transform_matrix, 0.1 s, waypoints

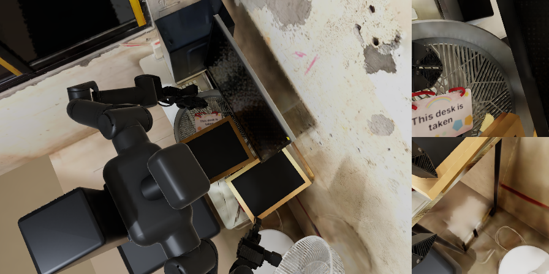R 251 -283 29, 35 26 -90, -73 -53 -43, 82. L 321 323 52, 64 -30 -70, -42 -91 0, 4. Camera 107 -108 1475, 10 20 -98, 89 -46 0
right matrix: 0.591 -0.729 0.346 0.251 -0.807 -0.529 0.262 -0.283 -0.008 -0.434 -0.901 0.029; gripper: 0.082
left matrix: 0.639 -0.420 0.644 0.321 -0.295 -0.907 -0.299 0.323 0.710 0.001 -0.704 0.052; gripper: 0.004

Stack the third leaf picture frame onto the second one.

right matrix: 0.592 -0.732 0.337 0.240 -0.806 -0.535 0.254 -0.296 -0.006 -0.422 -0.907 0.025; gripper: 0.080
left matrix: 0.645 -0.417 0.640 0.320 -0.294 -0.909 -0.296 0.324 0.705 0.003 -0.709 0.052; gripper: 0.003
